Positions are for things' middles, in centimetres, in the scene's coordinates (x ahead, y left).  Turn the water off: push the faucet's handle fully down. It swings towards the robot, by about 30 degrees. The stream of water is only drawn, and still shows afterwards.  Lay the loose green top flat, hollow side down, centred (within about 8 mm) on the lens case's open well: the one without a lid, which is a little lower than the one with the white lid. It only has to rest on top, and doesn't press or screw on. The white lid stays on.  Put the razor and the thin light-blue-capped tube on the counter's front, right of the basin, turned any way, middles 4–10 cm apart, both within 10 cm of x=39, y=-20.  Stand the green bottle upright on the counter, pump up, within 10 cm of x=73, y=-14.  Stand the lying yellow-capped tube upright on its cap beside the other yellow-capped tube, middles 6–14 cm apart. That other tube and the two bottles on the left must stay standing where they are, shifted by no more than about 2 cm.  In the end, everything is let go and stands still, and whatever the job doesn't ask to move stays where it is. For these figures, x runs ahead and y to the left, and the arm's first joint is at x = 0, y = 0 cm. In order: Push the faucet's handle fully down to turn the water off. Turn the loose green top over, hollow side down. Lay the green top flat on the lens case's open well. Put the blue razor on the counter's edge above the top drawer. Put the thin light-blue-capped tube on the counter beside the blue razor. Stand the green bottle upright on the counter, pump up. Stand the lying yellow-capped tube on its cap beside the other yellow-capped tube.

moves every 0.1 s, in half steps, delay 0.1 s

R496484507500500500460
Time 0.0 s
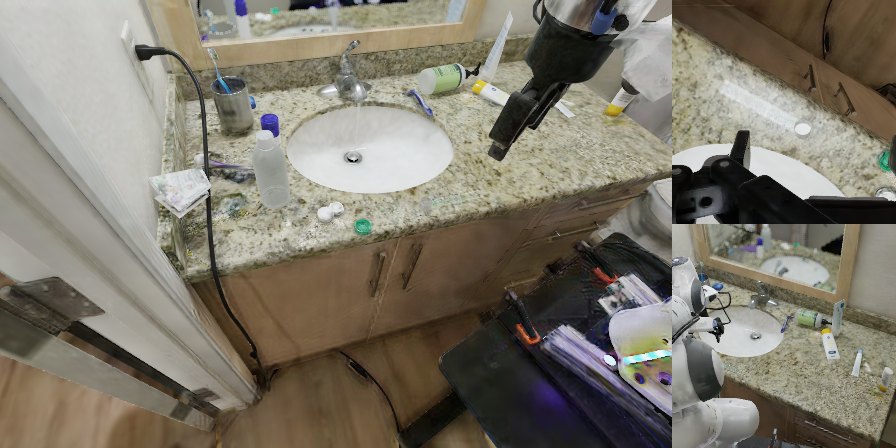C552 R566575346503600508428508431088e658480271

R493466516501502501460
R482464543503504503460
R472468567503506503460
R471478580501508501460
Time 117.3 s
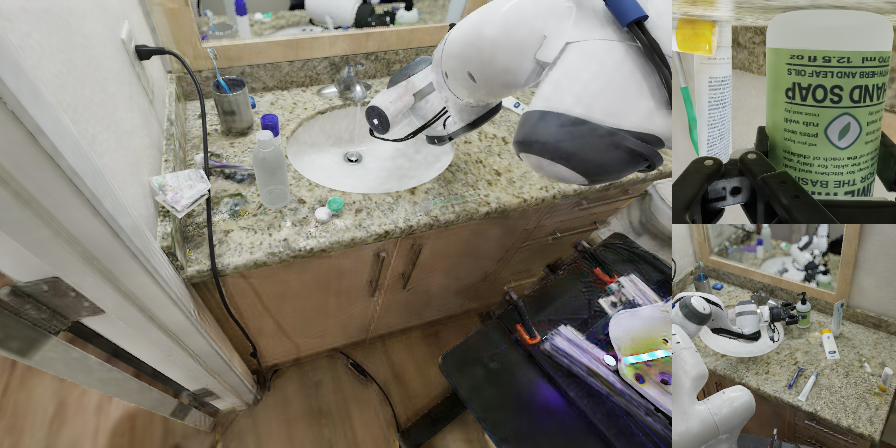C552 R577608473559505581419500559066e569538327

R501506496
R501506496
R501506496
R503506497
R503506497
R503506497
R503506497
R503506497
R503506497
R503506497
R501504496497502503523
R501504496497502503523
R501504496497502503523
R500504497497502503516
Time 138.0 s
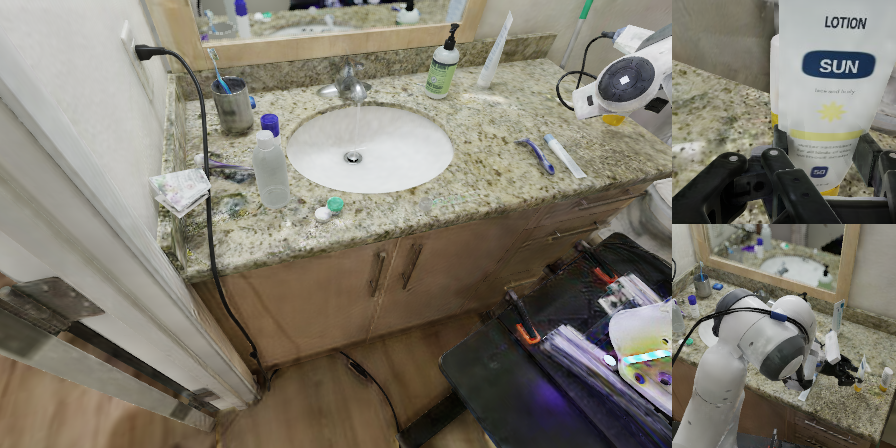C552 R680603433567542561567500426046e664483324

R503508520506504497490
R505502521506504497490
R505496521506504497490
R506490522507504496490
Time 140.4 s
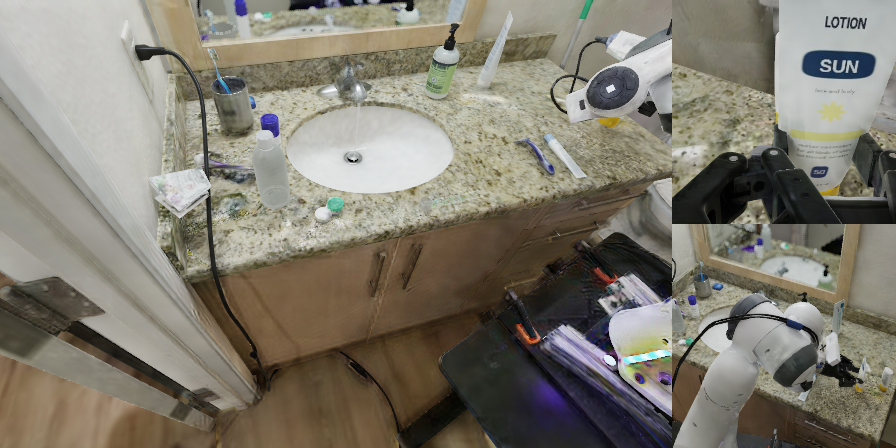C552 R680605435569539561566501425046e670487329

R500512503
R500512503
R500512503
R500512503
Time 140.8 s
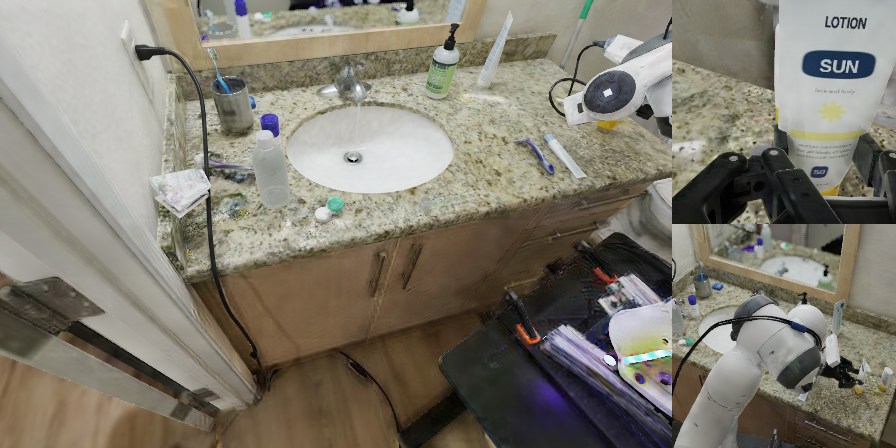C552 R680607435569539561566501425046e671488330

R501512501
R501512501
R500510503
R500510503
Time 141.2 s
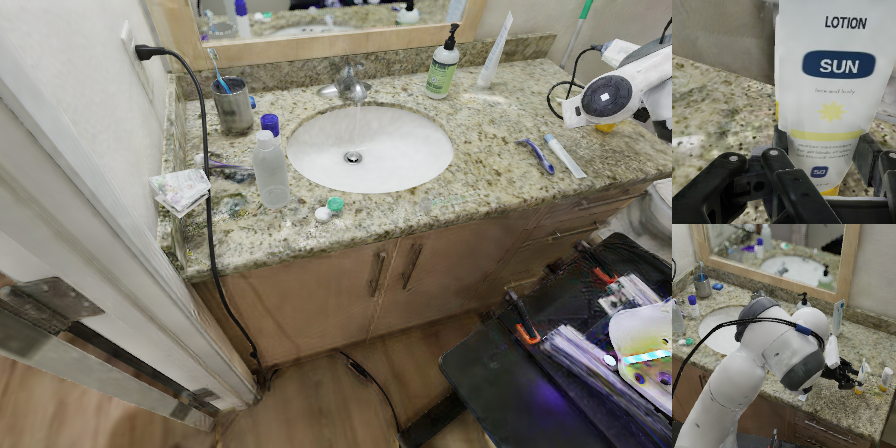C552 R680609435569539561566501425046e673489331

R500510503
R500508503
R500508500
R500508500
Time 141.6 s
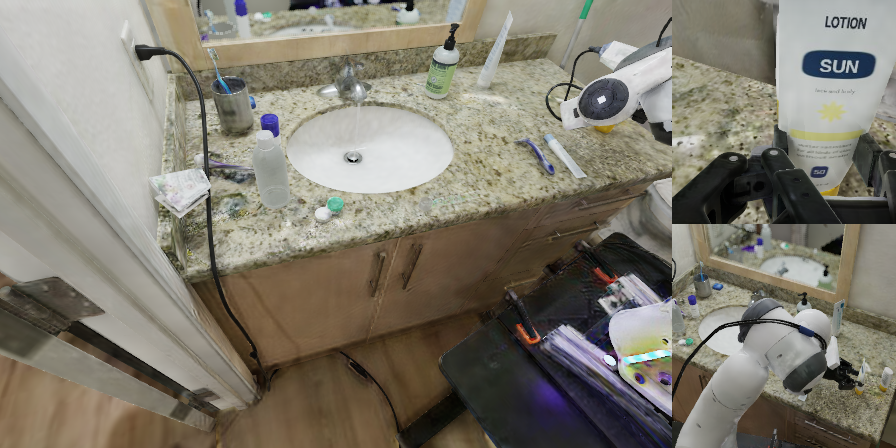C552 R680610435569539561566501425046e674490332

R500508497
R500508497
R500508497
R500508497
R500508497
R500506497
R500506497
R500506497
R500506497
R500506497
R500506497
R500506497
R500506497
R500506497499500501534
R500506497499500501534
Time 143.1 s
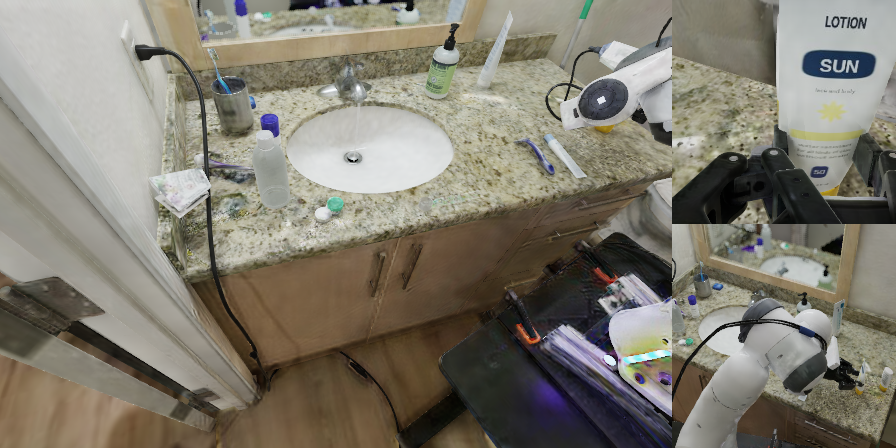C552 R680610436569538561566501425046e674491333

R500506497499500501534
R499502499499500501527
R497494503500500500517
R499490504501498499508
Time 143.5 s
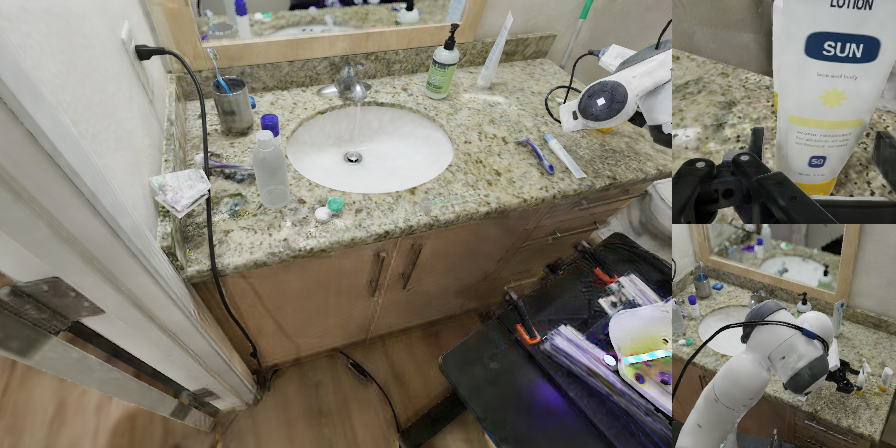C552 R681612435569540560566501425076e675491333

R499488504
R499488504
R499488504
R499488504
R499488504
R499488504
R500488503
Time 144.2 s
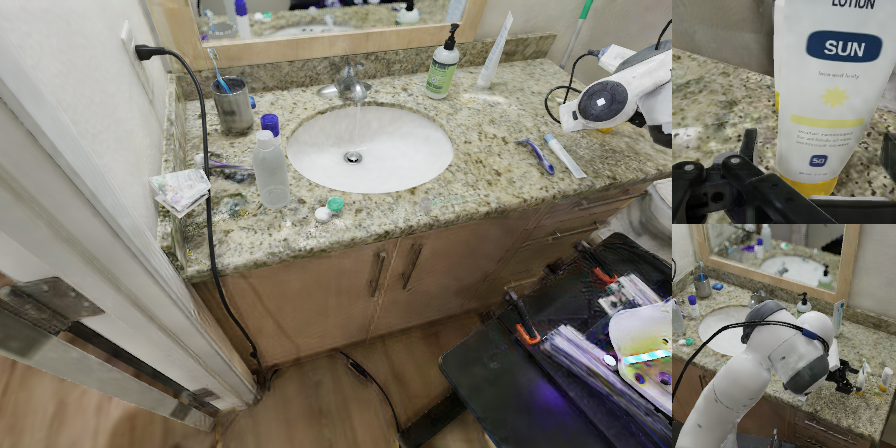C552 R680612435569540561566501425080e675491333

R500490503
R499490501
R500492500
R500492500
R500492500
R500492500
R500492500
R500492500
R499492499
R499494499
hold
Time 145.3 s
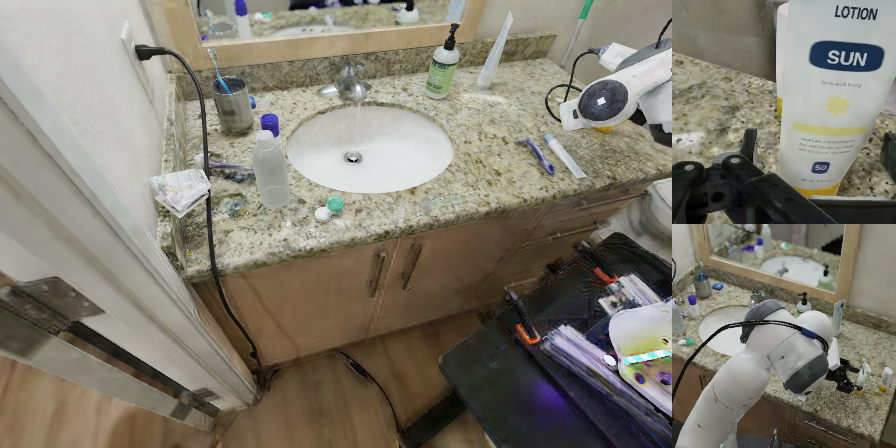C552 R680611436569539561566501425080e675491333

R498500496
R498502496
R498502496
R484490482
R471478470
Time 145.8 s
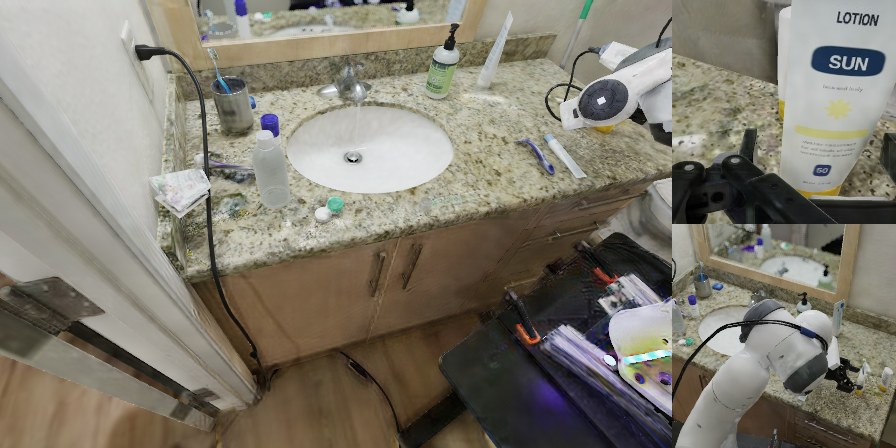C552 R680610436569539562567501425080e674490332

R455462452
R448448435
R456424433
R473412447
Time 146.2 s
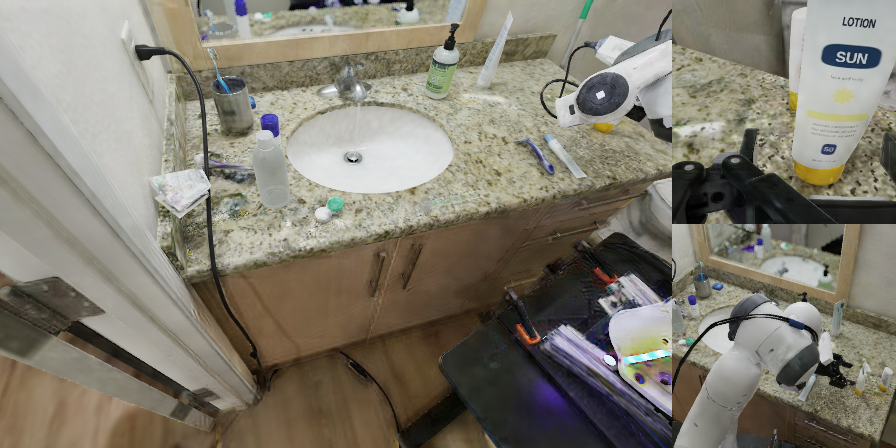C552 R672606432567541562568502426080e666486328

R490422452500506494500e221442397
R507408463501506490500
R516390471504506487500
R522374485509506484500
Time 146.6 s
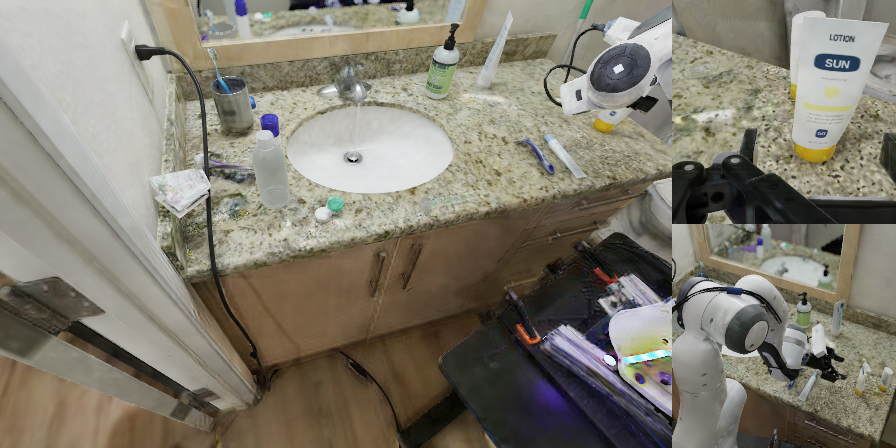C552 R666599426564547561568503426080e639478315

R523366496512504481500
R508402497510504487500
R504446493504502493500
R504480490
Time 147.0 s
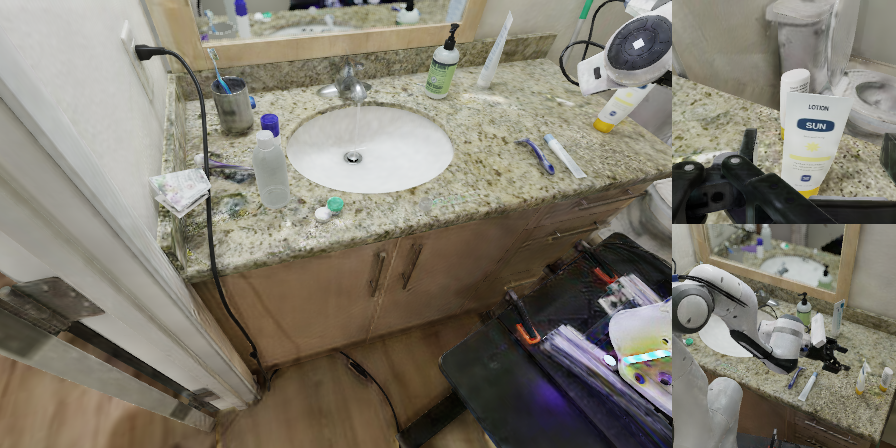C552 R669583426568539562567502426080e613480304

R505498491
R505504494497504503500
R503504497496504504500
R501504499496504504500
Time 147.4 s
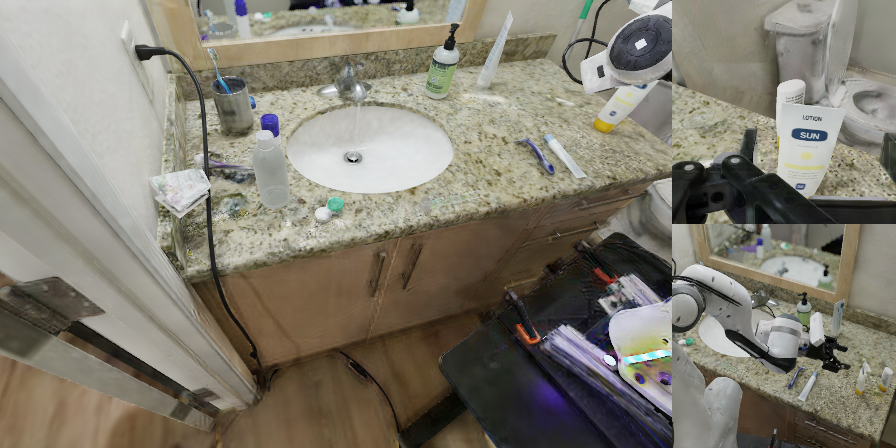C552 R669581425568537563567501426080e609481301

R501504499496504504500
hold
hold
hold
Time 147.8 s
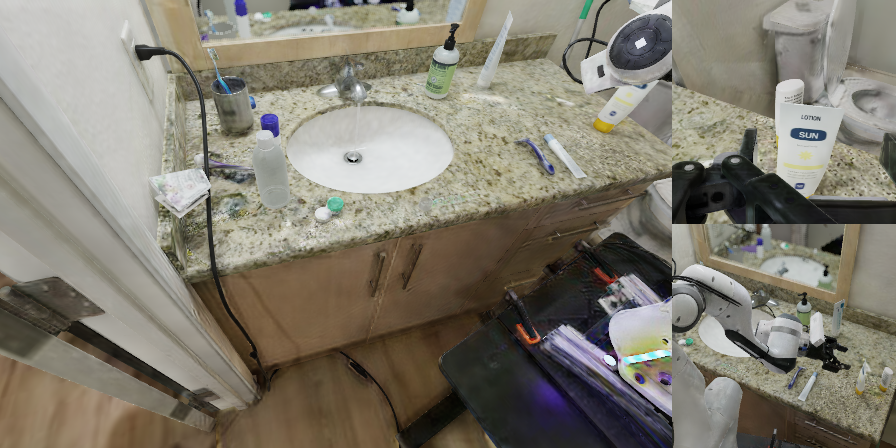C552 R669581425569538562567501425080e609481301

hold
R497502503
R497504503
R497504503
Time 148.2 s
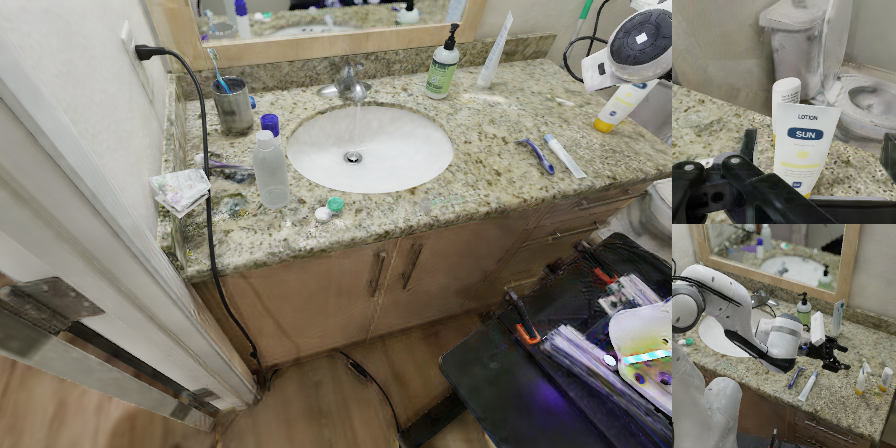C552 R669581425569539561566500425080e610481301

R497504503
R497504503
R497504503
R497504503
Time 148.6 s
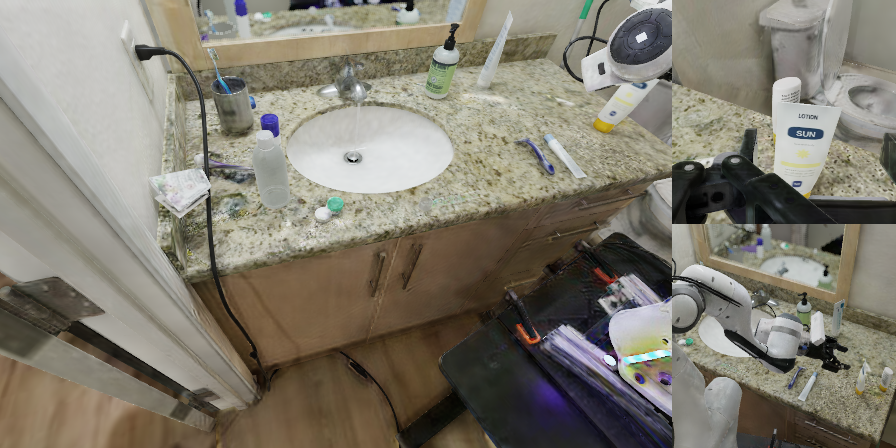C552 R669581425569539561566500425080e610481301

R497504503
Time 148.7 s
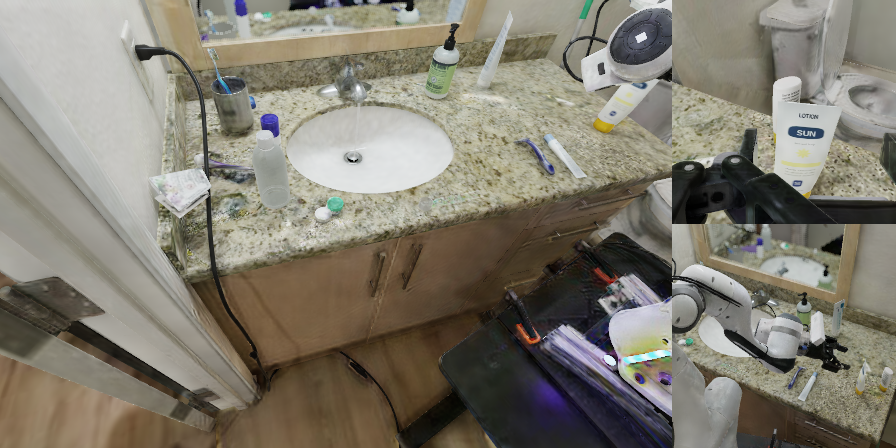C552 R669581425569539561566500425080e610481301

done
